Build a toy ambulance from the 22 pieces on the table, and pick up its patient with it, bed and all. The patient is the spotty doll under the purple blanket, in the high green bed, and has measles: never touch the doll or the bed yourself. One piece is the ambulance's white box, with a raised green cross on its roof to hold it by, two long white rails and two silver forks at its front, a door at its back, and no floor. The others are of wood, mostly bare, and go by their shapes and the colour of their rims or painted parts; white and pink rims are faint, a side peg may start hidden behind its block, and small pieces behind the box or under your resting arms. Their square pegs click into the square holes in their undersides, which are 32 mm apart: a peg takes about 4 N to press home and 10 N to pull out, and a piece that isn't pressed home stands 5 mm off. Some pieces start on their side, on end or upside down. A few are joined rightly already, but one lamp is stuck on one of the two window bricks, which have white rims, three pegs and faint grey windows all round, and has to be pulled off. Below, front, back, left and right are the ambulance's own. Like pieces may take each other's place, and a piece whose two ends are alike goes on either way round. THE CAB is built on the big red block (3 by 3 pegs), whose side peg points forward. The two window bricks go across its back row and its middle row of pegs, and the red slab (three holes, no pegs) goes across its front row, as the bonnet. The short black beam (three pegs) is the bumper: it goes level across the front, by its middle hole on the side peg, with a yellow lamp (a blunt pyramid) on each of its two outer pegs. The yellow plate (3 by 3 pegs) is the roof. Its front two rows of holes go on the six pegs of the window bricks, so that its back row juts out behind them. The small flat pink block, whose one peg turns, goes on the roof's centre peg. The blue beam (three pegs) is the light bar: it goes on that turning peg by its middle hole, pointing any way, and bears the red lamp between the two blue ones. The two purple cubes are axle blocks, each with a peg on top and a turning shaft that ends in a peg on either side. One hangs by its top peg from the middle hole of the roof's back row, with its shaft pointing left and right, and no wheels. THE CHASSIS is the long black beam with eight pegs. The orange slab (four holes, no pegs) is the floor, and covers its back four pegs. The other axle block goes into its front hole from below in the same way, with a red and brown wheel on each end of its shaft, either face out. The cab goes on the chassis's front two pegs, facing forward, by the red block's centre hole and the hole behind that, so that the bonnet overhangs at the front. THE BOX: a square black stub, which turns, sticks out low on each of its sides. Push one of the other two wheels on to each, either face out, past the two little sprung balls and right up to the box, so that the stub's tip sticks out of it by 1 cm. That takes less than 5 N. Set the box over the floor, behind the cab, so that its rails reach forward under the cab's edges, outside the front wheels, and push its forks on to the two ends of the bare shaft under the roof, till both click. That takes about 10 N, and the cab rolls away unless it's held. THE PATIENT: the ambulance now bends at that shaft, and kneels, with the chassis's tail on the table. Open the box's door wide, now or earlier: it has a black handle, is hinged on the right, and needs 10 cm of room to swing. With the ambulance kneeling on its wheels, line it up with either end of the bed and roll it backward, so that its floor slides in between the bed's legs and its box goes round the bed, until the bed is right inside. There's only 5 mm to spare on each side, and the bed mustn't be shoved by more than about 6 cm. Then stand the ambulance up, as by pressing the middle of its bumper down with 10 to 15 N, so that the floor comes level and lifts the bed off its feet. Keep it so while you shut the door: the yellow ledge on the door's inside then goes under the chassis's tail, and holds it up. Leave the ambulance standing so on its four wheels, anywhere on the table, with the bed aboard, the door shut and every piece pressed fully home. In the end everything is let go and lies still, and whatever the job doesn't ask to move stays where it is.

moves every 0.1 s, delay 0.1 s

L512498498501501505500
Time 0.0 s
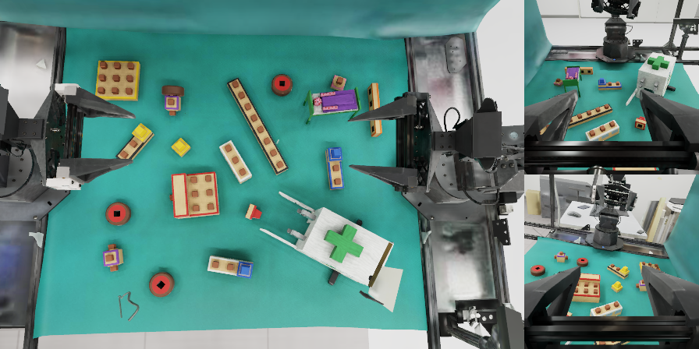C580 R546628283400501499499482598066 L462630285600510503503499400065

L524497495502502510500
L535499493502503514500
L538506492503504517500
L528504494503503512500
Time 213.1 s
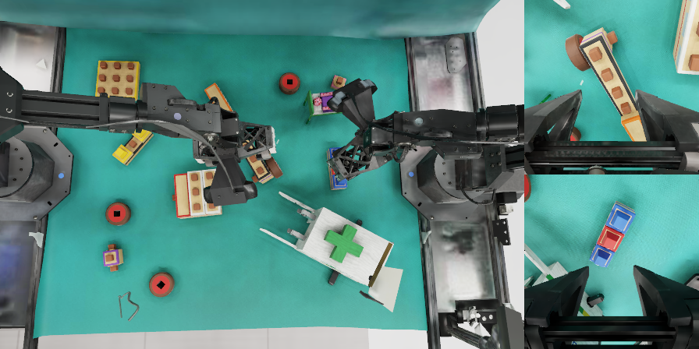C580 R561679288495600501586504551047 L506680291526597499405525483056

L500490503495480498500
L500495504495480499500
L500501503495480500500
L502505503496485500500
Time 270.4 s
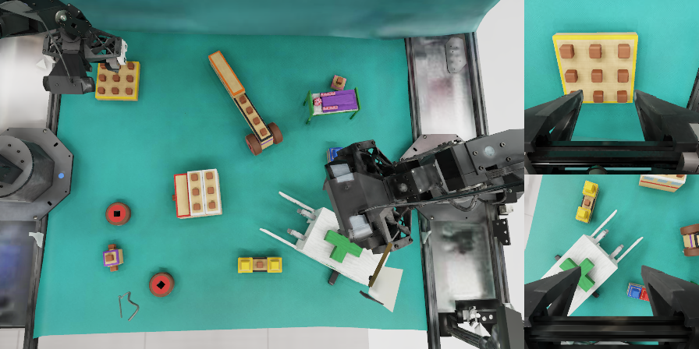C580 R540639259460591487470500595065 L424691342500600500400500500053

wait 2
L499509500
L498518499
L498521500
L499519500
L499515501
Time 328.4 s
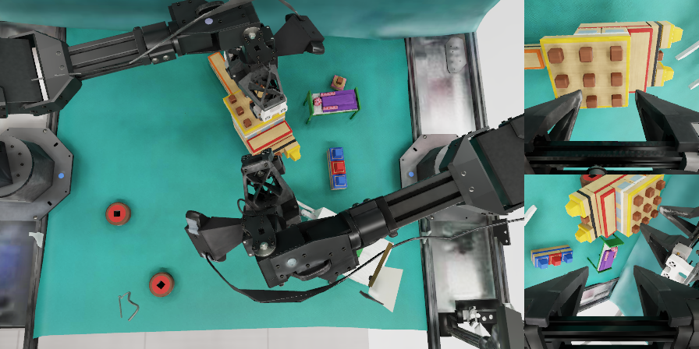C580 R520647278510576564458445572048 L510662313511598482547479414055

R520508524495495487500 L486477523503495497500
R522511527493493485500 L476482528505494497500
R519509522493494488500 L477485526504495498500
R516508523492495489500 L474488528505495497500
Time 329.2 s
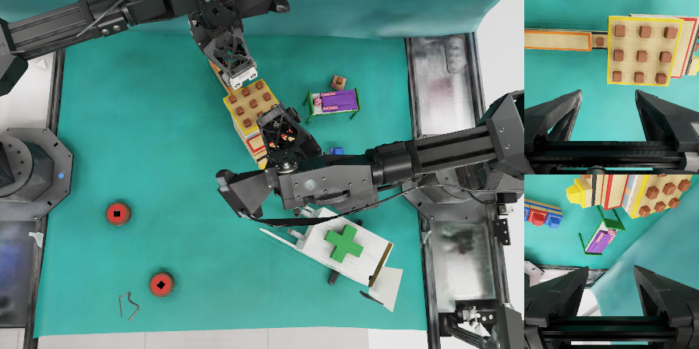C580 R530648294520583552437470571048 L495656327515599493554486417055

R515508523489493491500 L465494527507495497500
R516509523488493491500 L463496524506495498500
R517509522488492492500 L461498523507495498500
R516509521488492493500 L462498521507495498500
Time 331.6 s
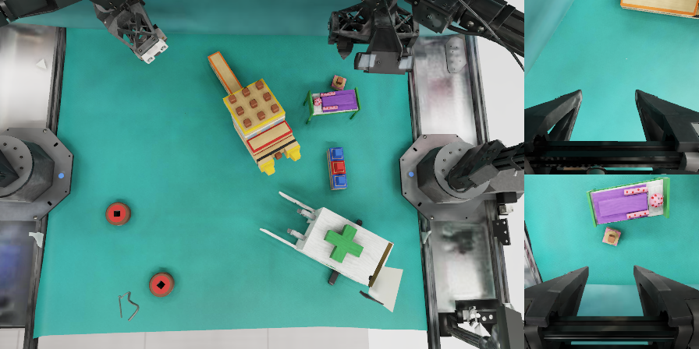C580 R561663339502600493400502500048 L459658343517597515563501422055

R501543518488494501500
R500530511491497500500
R501527504493498499500
R501528500494498499500
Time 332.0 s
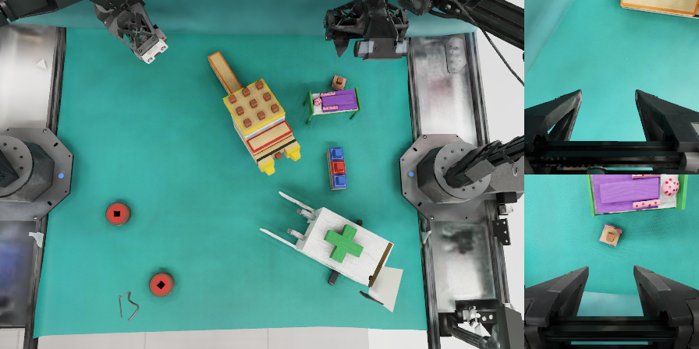C580 R562672345501599486400501495048 L459658342517597515563501422055

R502529498494498499500
R504530496493499499500
R505527494493499498500
R505525494494500498500
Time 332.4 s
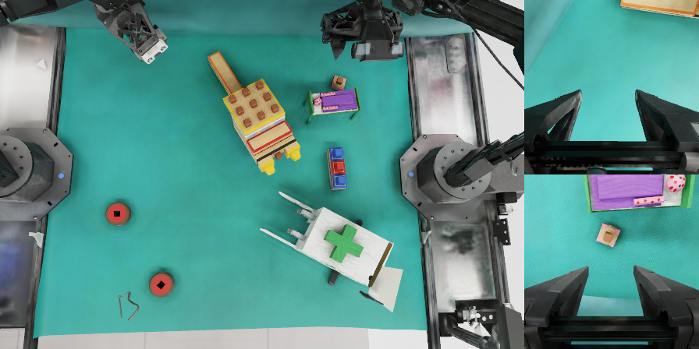C580 R562677346501599485400500493048 L459658342517597515563501422055

R505523494494500498500
R504522493494499498500
R504522493494500498500
R504521493494500498500
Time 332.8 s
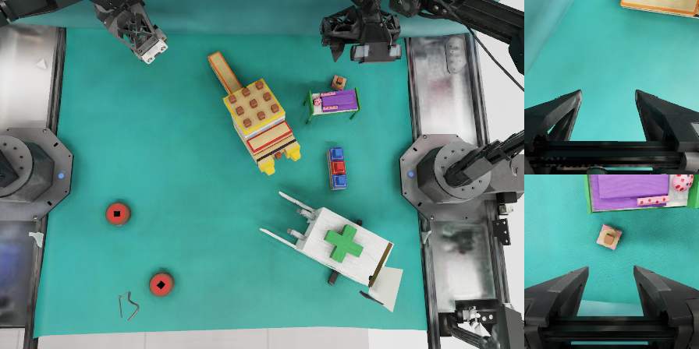C580 R562680346501599484400499492048 L459658342517597515563501422055

R504517493495500498500
R504513494495500498500
R504512493495500498500
R504512493495500498500
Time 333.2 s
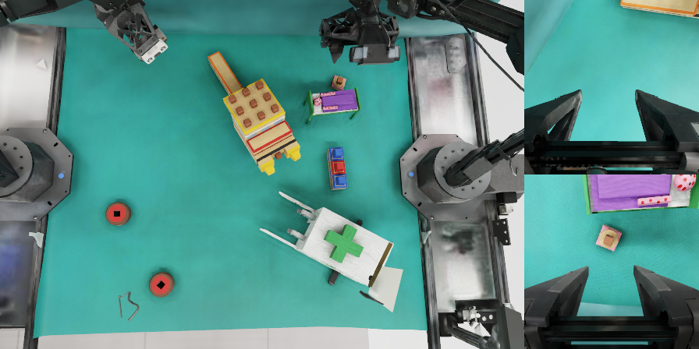C580 R562681346501599484400499492048 L459658342517597515563501422055

R504512493495500498500
R503512493495500498500
R504512493495500498500
R503511495496500499500
R502507497
R501503498
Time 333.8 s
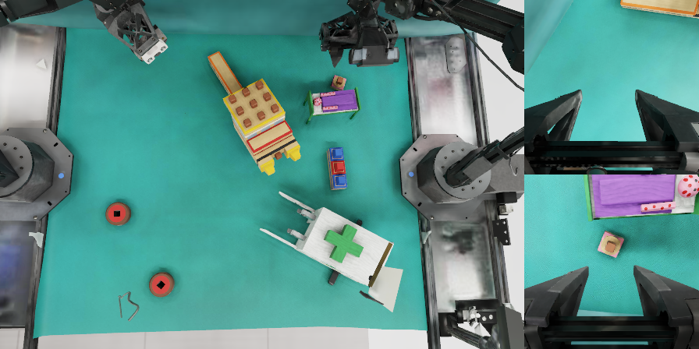C580 R563684345502598480400500492048 L459658342517597515563501422055

hold
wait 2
R499505499501499499509
R500510497501498498509
R499517497501499498506
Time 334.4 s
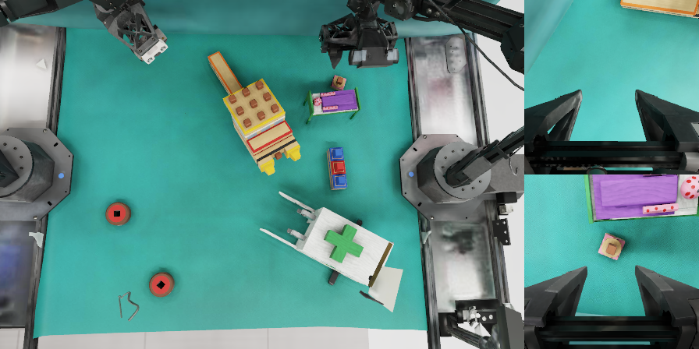C580 R563685345502598480400501492054 L459658342517597515563501422055

R498522497
R498525498
R499525498
R498522498
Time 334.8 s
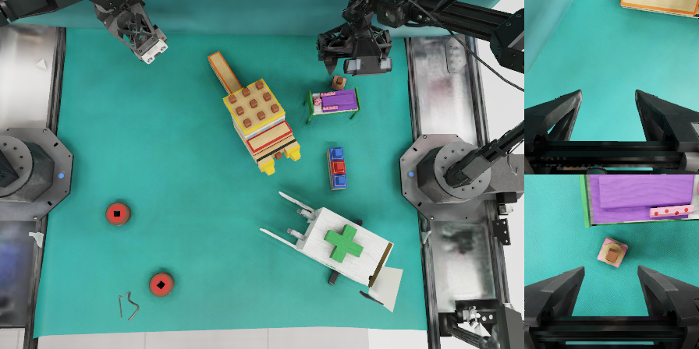C580 R563694344504598480400502492057 L459658342517597515563501422055

R498521498
R498518498
R498516498
R498513499
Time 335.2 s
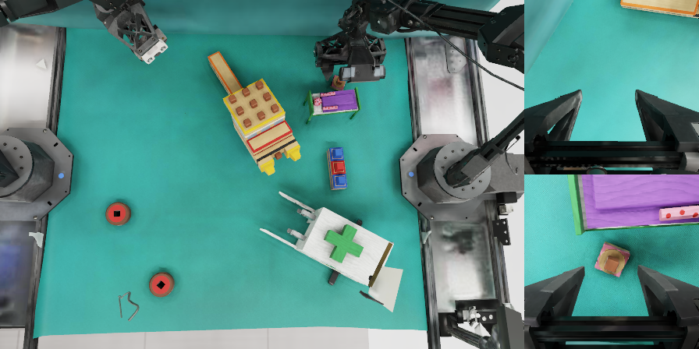C580 R563700344504598480400502493057 L459658342517597515563501422055

R497510498
R498507498
R498505498
R498503499
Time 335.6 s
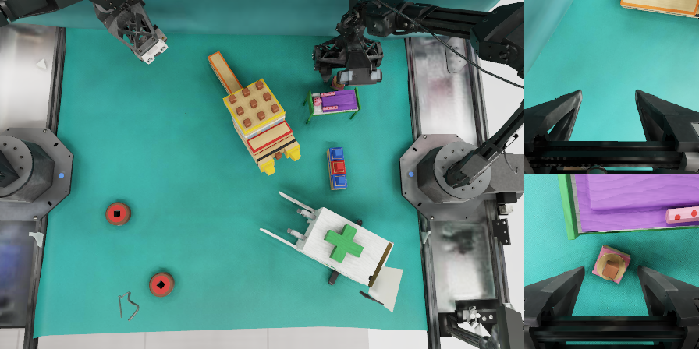C580 R563703345504598480400502493057 L459658342517597515563501422056

R499501498
hold
hold
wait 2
R498500499500499501460
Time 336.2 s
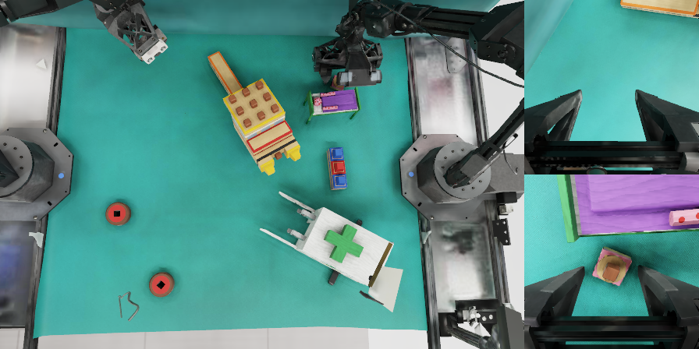C580 R563704344504598480400502492057 L459658342517597515563501422056

R498499500500500501460
R499499499500500500460
R499499500500500500467
R500499500500500500467
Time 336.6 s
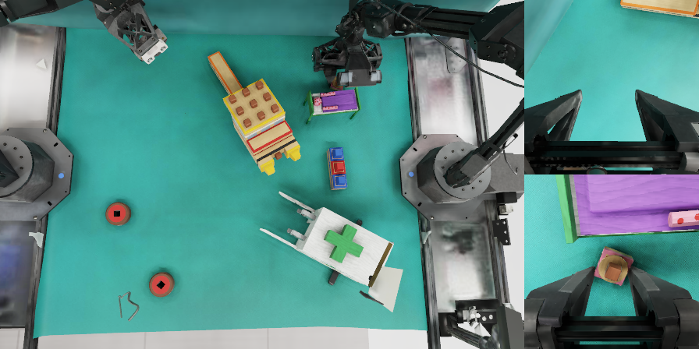C580 R563704344503598480400502492035 L459658342517597515563501422056

R500499500500500500467
R497492503502500501490
R495486506503500502490
R495479507503500502490
R496476506503500502490
R495469506502501502490
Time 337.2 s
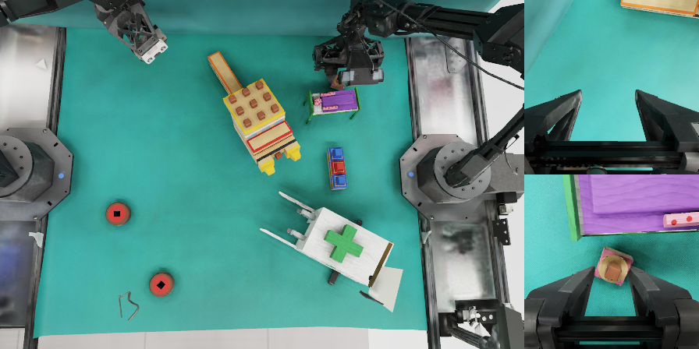C580 R563700344503598481400502491035 L459658342517597515563501422056

R495463506
R495456506502501502490
R496453505
R496456505503500502490
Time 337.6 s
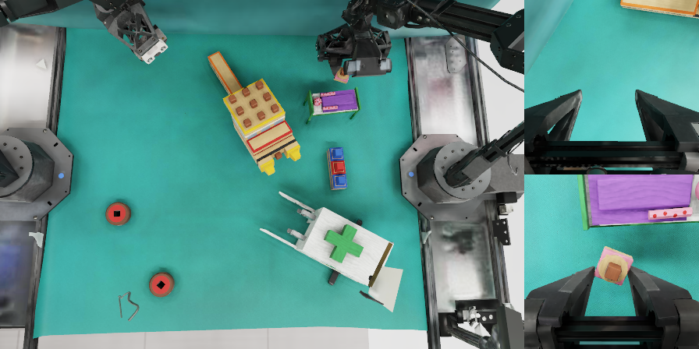C580 R563688344503598481400501491035 L459658342517597515563501422056

R496460503503500501490
R497462497504501502490
R497462491504502503490
R495456483509505507490
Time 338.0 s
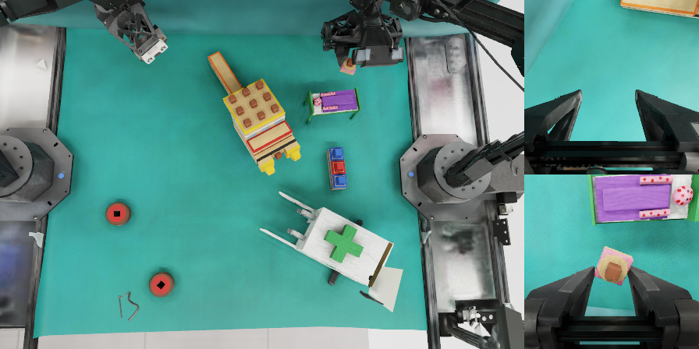C580 R563677343502598482400501492035 L459658342517597515563501422056

R494452476512507510490
R495450468513508513490
R497451463513508515490
R492463464509509515490
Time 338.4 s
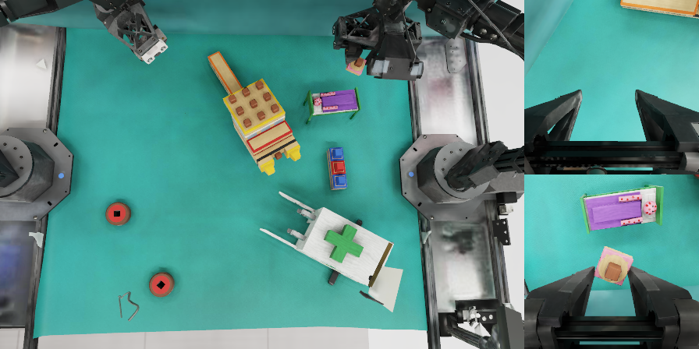C580 R562658332487599498401487501035 L459658342517597515563501422056

R484474466505510514490
R482484472502509511490
R475490476499508508490
R468493479497508507490
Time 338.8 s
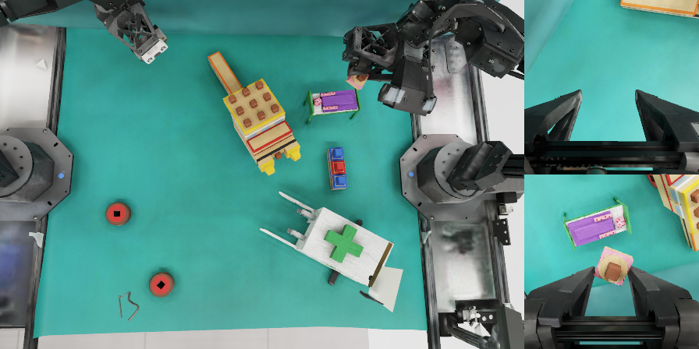C580 R556651321474596505404473511035 L459658342517597515563501422056

R463494478495509507490
R469494486497506506490
R470494484496506506490
R469496480495508506490
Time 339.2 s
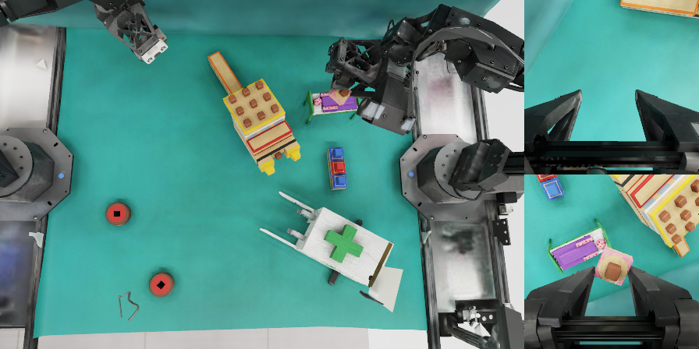C580 R548650313469595503407469521035 L459658342517597515563501422056

R464497474493508506490
R471496480495505505490
R473496479495506504490
R472496476493508505490
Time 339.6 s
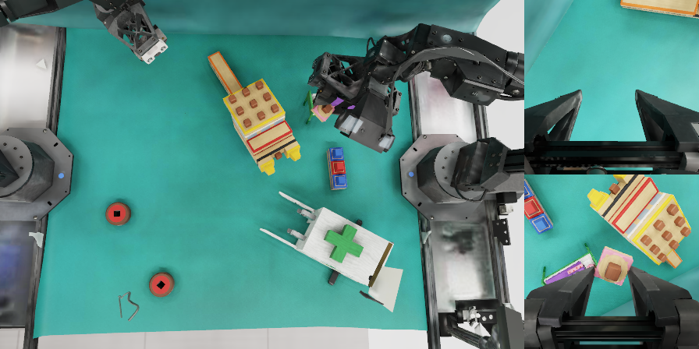C580 R540650305465594499411467531035 L459658342517597515563501422056

R468497469492508505490
R474496478494505504490
R474500478494505503490
R470504477494506501490
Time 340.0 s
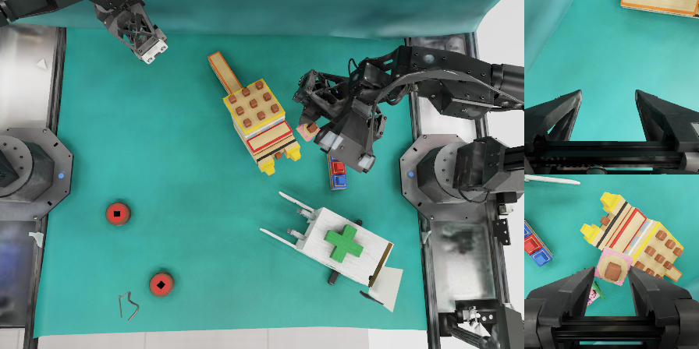C580 R533651295463593494414468540035 L459658342517597515563501422056

R466507472493507501490
R474504479495504501490
R473510485496503499490
R470517488496504497490
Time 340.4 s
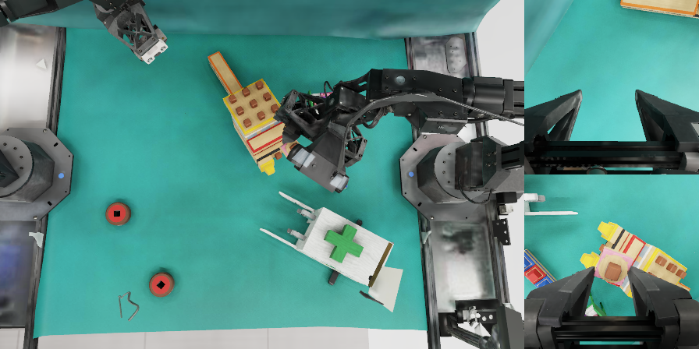C580 R527654288464593491416472546034 L459658342517597515563501422056

R466523485495504496490
R473515488496503498490
R475516489497503498490
R474520488497503497490
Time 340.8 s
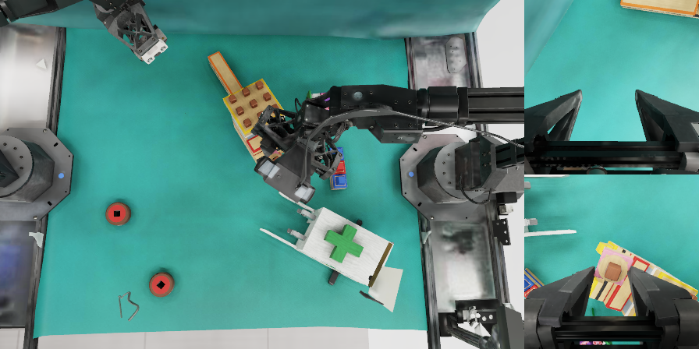C580 R519662283470595488416480550034 L459658342517597515563501422056

R471526485497503496490
R476517488498502498490
R478519488498503498490
R477523488498503497490
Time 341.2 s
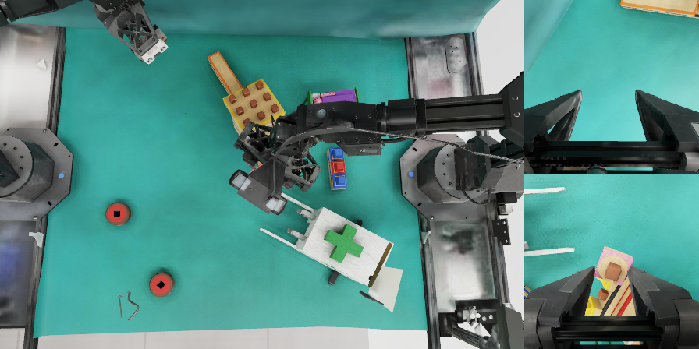C580 R514671279477596486416487552034 L459658342517597515563501422056

R475529485498503496490
R480520488498503498490
R481520487498503499490
R481524486498503498490
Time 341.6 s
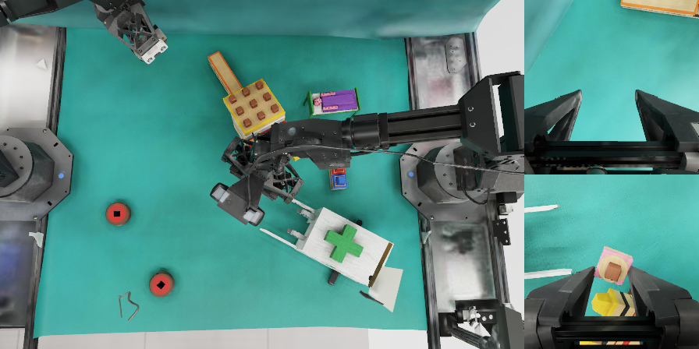C580 R509681275483597486416494555034 L459658342517597515563501422056

R481528485498503497490
R485517489
R487514493
R487513495499502501490
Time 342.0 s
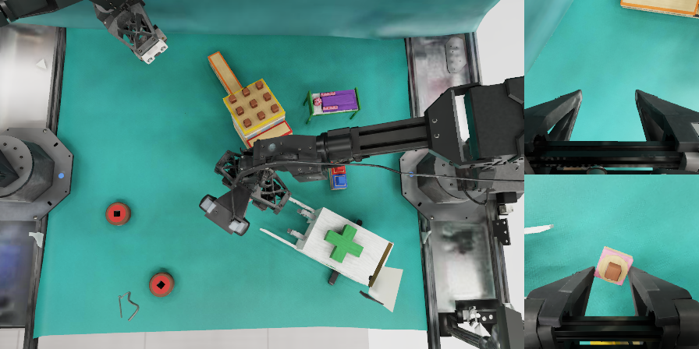C580 R506692270488598485417499556034 L459658342517597515563501422056

R488515495
R489513495
R489508495
R490503497500501502490
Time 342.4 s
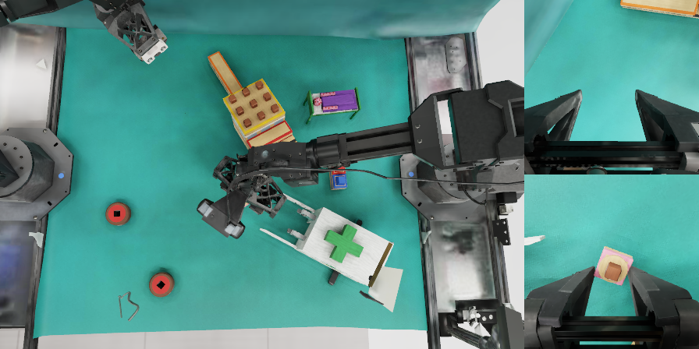C580 R506697269490598484418501557034 L459658342517597515563501422056

R492501498
R494502499
R495502499499501501490
R497504500
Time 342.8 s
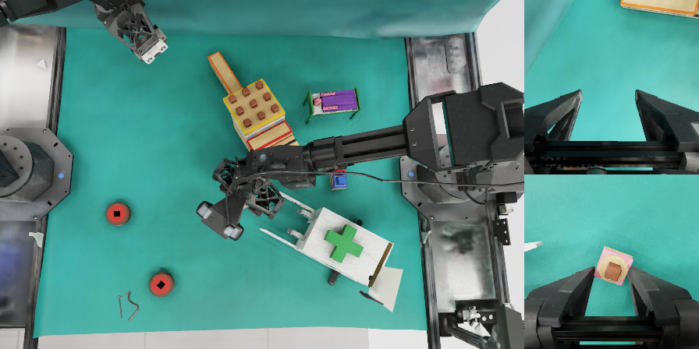C580 R505699269490598485418501557034 L459658342517597515563501422056

R498504500
R497501502
R497500503
R497500502
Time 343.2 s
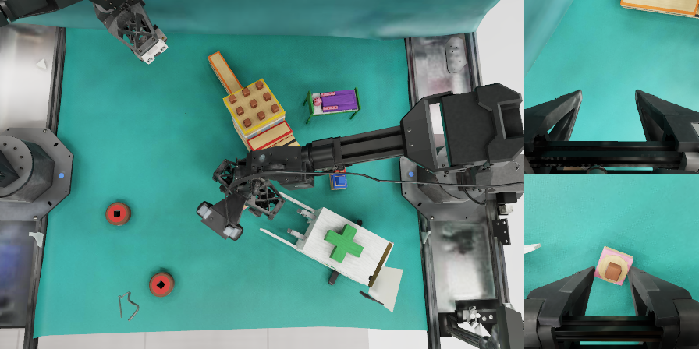C580 R505701268491598484418501557034 L459658342517597515563501422056

R497500503
R497500503
R497500503
R498500503
R498499502
R498499501
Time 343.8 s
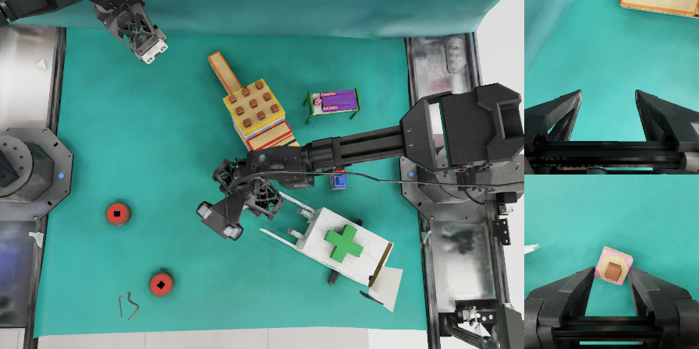C580 R505701269490598484418501558034 L459658342517597515563501422056

R499499502
hold
hold
hold
R498499499
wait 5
R500504499500502500490
R501508498500504501490
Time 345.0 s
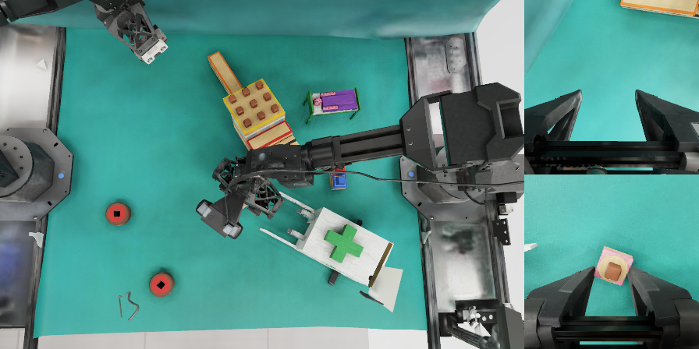C580 R505701269490598484419501558034 L459658342517597515563501422056

R501507499500504501490
R504507500
R505505499
R505506499
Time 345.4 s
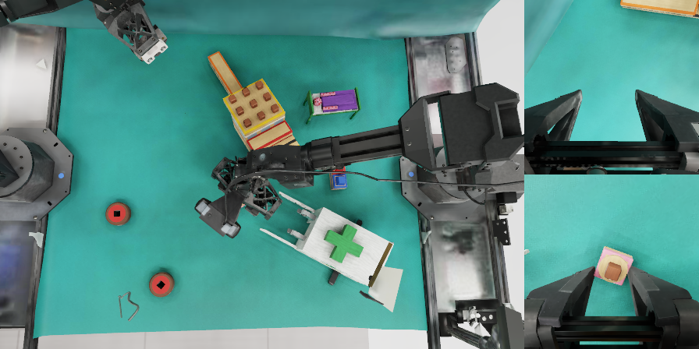C580 R503702269487598484420499561034 L459658342517597515563501422056

R506506499500501498518
R506505499500501498518
R505504499500501498515
R505504499
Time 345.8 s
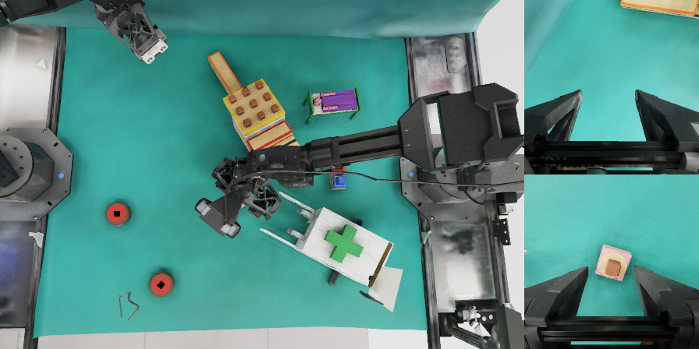C580 R504702269487598484421499561050 L459658342517597515563501422056

R506504498
R505503499
R503502499
hold
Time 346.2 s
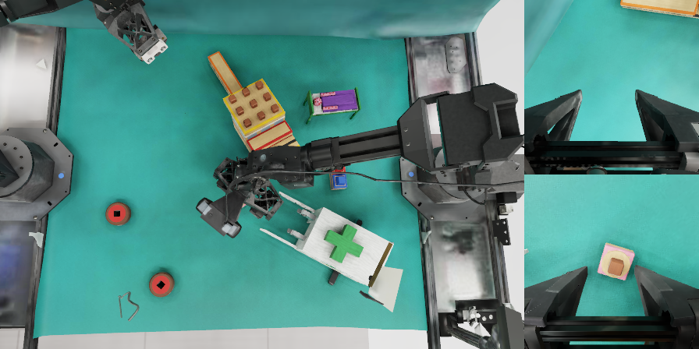C580 R505703269488598484421500562051 L459658342517597515563501422056

hold
R500492500500500501500
R499483500500499502500
R497472501500499503500
R493461504500499505500
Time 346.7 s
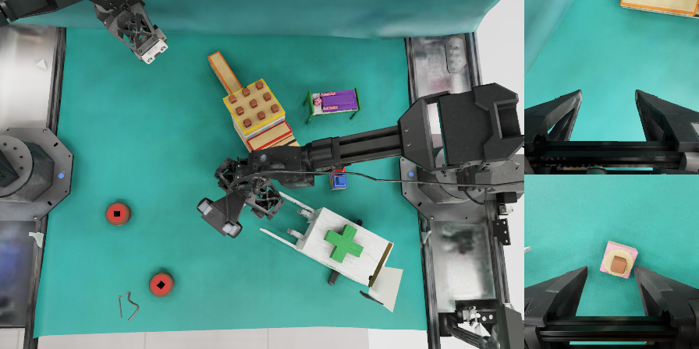C580 R506702269489598484421501561051 L459658342517597515563501422056

R495457501500500505500
R496455499500502505500
R504455490501505503500
R512457481502508502500
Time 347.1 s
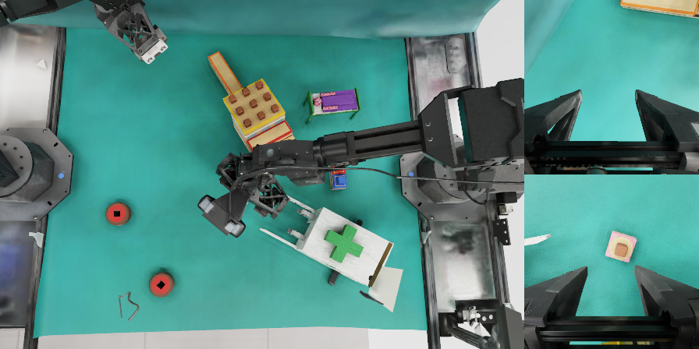C580 R507691269488598485423500564051 L459658342517597515563501422056

R519455469502510503492
R523454465502512503492
R526454465502513504495
R528454467501514505500
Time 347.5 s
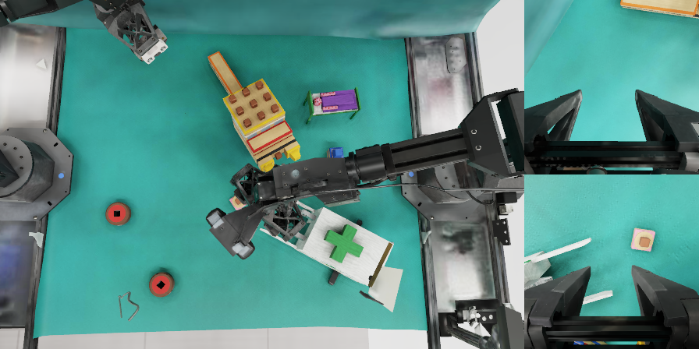C580 R515677258485598490435498576043 L459658342517597515563501422056

R530457471501515505500
R531458474500515506500
R532460478500515507500
R533462480499515507500
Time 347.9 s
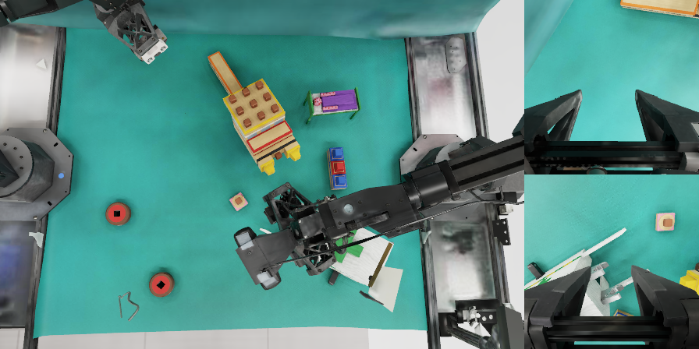C580 R526664248478597495452494588043 L459658342517597515563501422056

R533465483498516507500
R533467486497517508500
R533477488498517506500
R532485490499516504500
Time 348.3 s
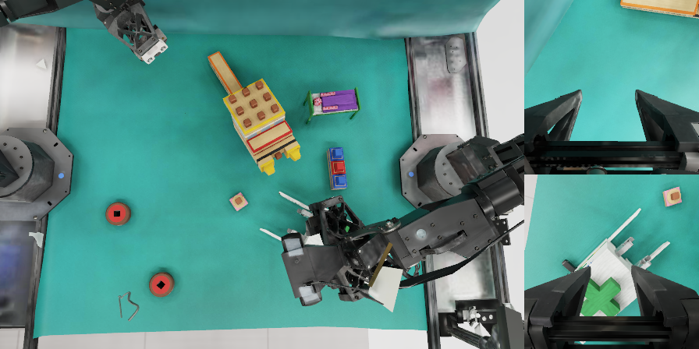C580 R538653242470595497474495596043 L459658342517597515563501422056

R530496492501516503500
R529503494502517502500
R526507495502517502500
R525507496503517503500
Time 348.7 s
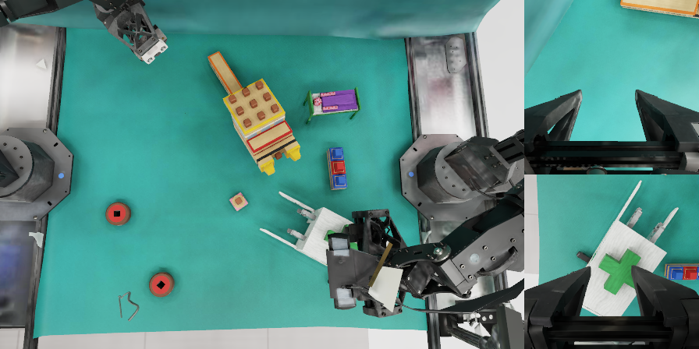C580 R549654239469595504497495600043 L459658342517597515563501422056

R524507498503517504500
R523506499503516505500
R522505500502516507500
R520505501502516509500
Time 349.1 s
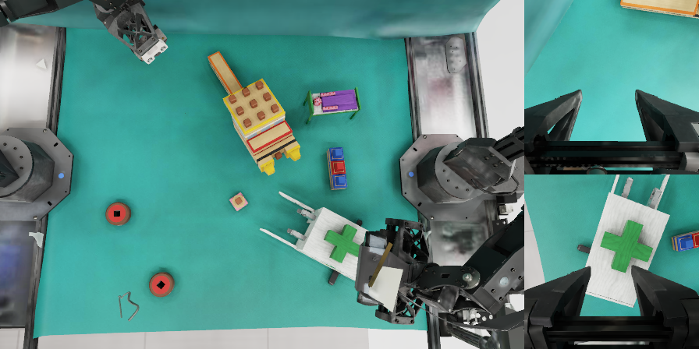C580 R558656238466593513521494598043 L459658342517597515563501422056

R518503501501516510500
R517504502501515510500
R509507504501511509500
R502510505501506507500
